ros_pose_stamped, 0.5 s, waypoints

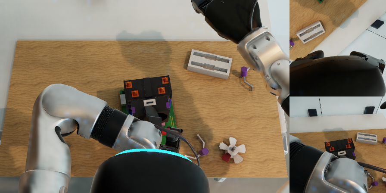R 423 -87 252, 39 25 -89, 46 78 42, 47, tips -31 54 137, -32 110 128, -56 40 57. L 260 12 159, 100 -2 -2, -2 0 -100, 2, tips -2 79 127, 2 87 130, 43 42 57. Camera 0 0 859, 38 4 -92, 9 -100 -1
right_pose: {position: {x: 0.4234, y: -0.0874, z: 0.2516}, orientation: {x: 0.277, y: 0.931, z: 0.182, w: 0.155}}
right_gripper: {position: 0.0472}
right_thumb: {thumb_x: -0.0314, thumb_y: 0.0544, thumb_z: 0.1367}
right_index: {index_x: -0.0322, index_y: 0.1097, index_z: 0.1282}
right_middle: {middle_x: -0.0564, middle_y: 0.0404, middle_z: 0.0569}
left_pose: {position: {x: 0.2599, y: 0.0120, z: 0.1588}, orientation: {x: -0.500, y: 0.510, z: -0.502, w: 0.488}}
left_gripper: {position: 0.0023}
left_thumb: {thumb_x: -0.0023, thumb_y: 0.0787, thumb_z: 0.1273}
left_index: {index_x: 0.0021, index_y: 0.0870, index_z: 0.1295}
left_middle: {middle_x: 0.0435, middle_y: 0.0421, middle_z: 0.0571}

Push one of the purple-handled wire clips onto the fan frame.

right_pose: {position: {x: 0.4233, y: -0.0871, z: 0.2518}, orientation: {x: 0.276, y: 0.931, z: 0.181, w: 0.155}}
right_gripper: {position: 0.0534}
right_thumb: {thumb_x: -0.0314, thumb_y: 0.0546, thumb_z: 0.1367}
right_index: {index_x: -0.0319, index_y: 0.1089, index_z: 0.1281}
right_middle: {middle_x: -0.0563, middle_y: 0.0404, middle_z: 0.0568}
left_pose: {position: {x: 0.2616, y: 0.0116, z: 0.1561}, orientation: {x: -0.498, y: 0.512, z: -0.505, w: 0.485}}
left_gripper: {position: 0.0000}
left_thumb: {thumb_x: -0.0022, thumb_y: 0.0786, thumb_z: 0.1274}
left_index: {index_x: 0.0022, index_y: 0.0871, index_z: 0.1296}
